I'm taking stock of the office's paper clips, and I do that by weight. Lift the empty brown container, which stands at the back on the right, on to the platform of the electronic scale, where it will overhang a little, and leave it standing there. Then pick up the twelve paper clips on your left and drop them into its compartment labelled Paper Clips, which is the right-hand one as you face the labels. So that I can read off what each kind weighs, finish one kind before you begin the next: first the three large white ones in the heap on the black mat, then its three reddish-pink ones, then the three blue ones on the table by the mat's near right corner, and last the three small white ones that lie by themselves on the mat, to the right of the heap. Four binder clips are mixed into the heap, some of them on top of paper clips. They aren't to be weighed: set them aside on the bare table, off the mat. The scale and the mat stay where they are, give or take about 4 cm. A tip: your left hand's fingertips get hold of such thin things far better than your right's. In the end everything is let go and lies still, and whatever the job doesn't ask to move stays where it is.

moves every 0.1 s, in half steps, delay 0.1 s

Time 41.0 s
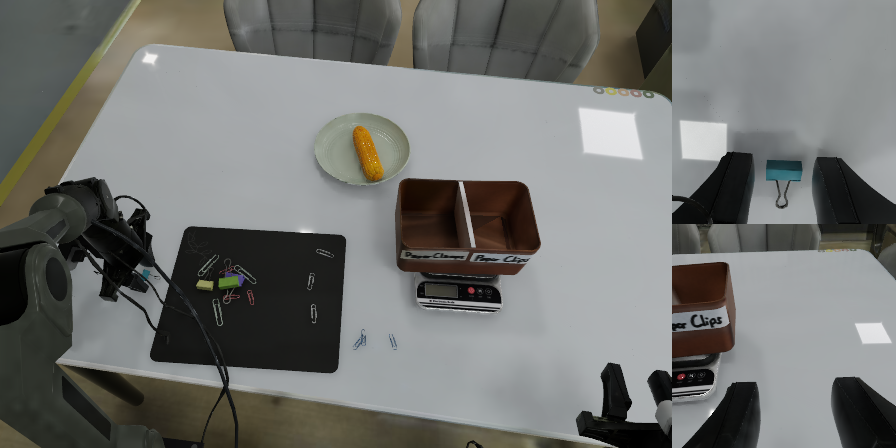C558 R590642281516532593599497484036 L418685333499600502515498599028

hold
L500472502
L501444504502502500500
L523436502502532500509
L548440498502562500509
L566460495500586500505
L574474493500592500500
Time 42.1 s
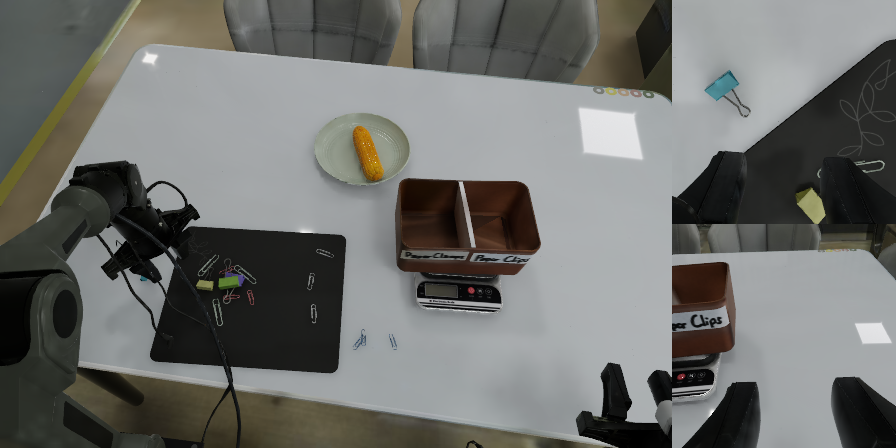C558 R590642281516532593599497484036 L433675333501600503578498563036

L569500486498584498500
L560512486498574498500
L541522489498548498500
L525530494500526498500
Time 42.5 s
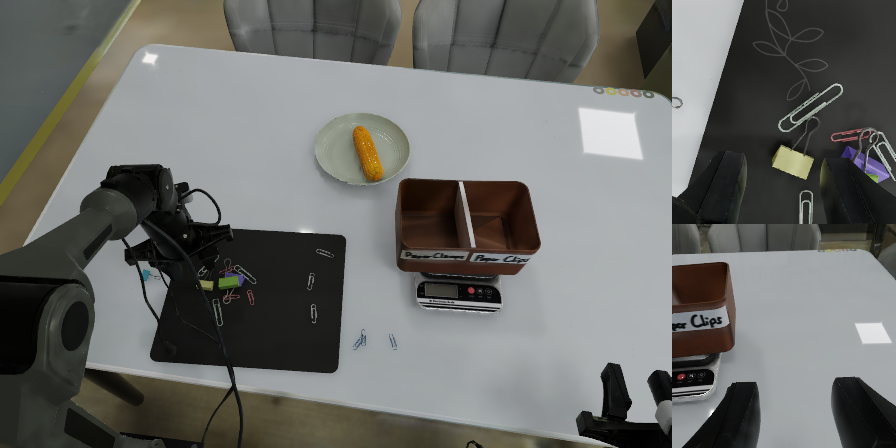C558 R590642281516532593599497484036 L443676331502600501598498521036

L514522500500510498500
L511512502
L509504503
L508502501
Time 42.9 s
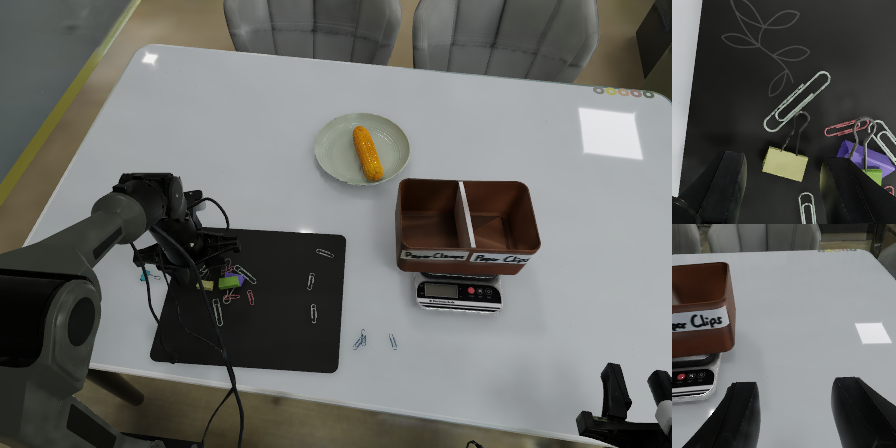C558 R590642281516532593599497484036 L445679330502600500599498513036

L506502501
L506502501
hold
hold
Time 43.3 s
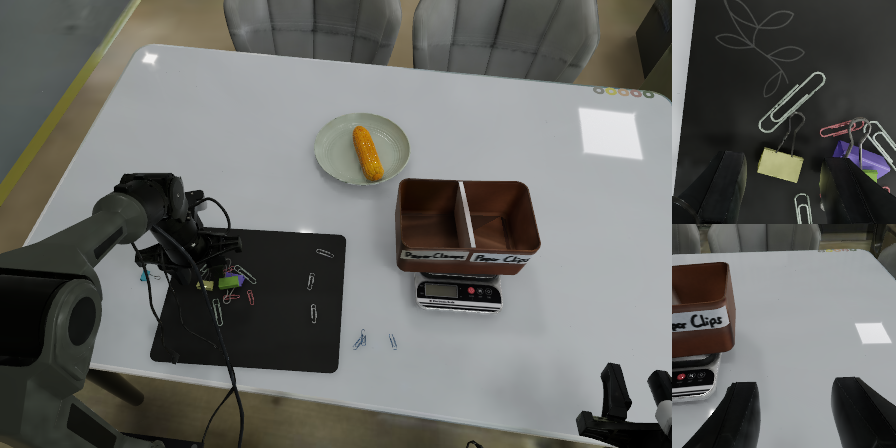C558 R590642281516532593599497484036 L445679330503600500599497513036

hold
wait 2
L508494497500496502510
L517488493500492502510
L532486486500492502506
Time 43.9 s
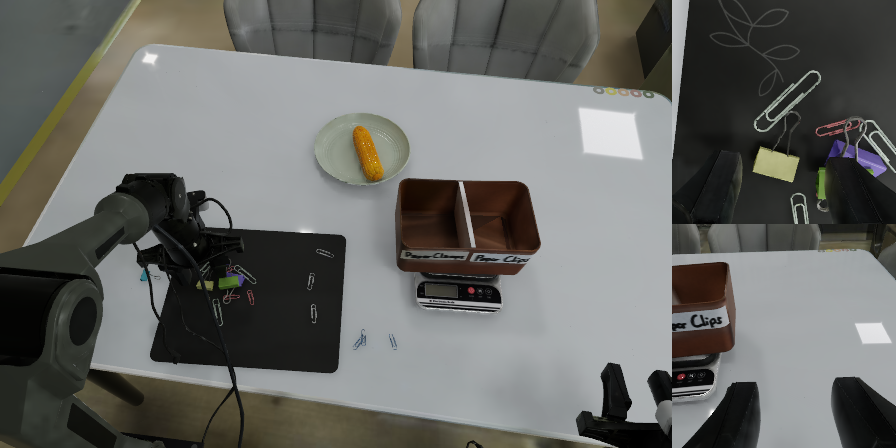C558 R590642281516532593599497484036 L446679330503600500599497514043

L541486481500494502500
L541488479
L537492478
L526494483
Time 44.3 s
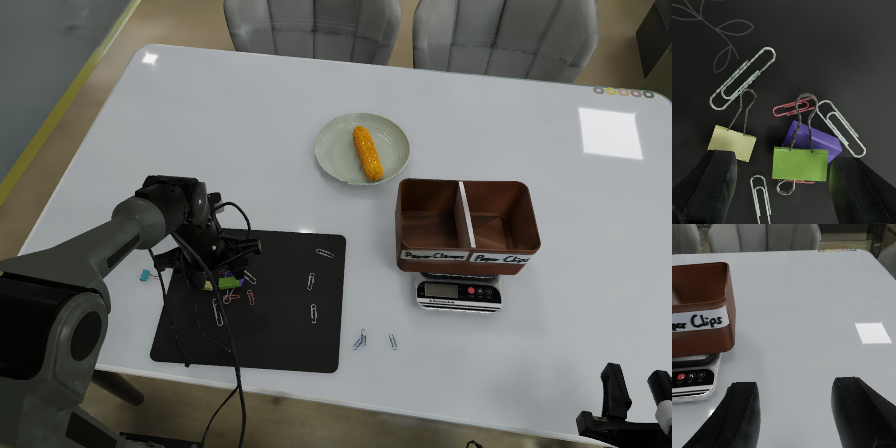C558 R590642281516532593599497484036 L454678328503600501599497516046

L516494487
L505494493
L499494494
L495494497
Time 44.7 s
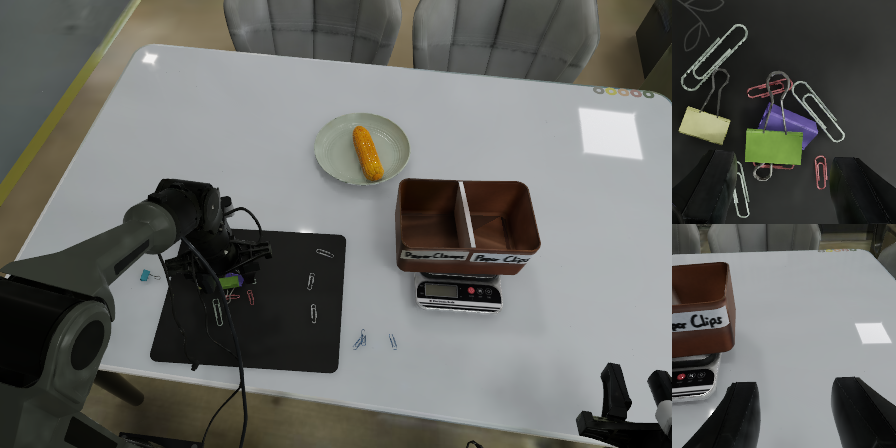C558 R590642281516532593599497484036 L457678326503600500599497517046

L493494497
L493494497
L493494497
L496496499
